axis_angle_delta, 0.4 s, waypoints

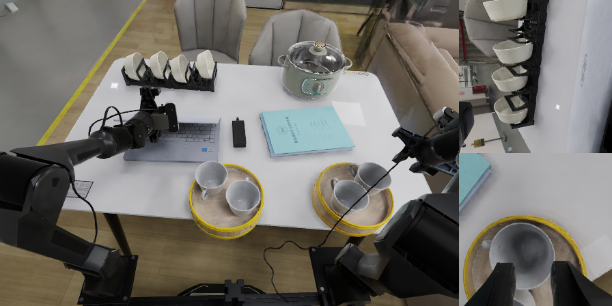R 228 -431 205, 38 -5 -92, -59 -78 -20, 24. L 426 225 170, 91 -7 -41, -41 -4 -91, 88. Camera -134 1 695, 60 0 -80, 3 -100 2

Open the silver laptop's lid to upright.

right position: 0.0 0.0 0.0; gripper: 2.4
left position: 9.7 0.8 7.1; rotation: 0.19 -0.98 0.01 15.3; gripper: 8.7
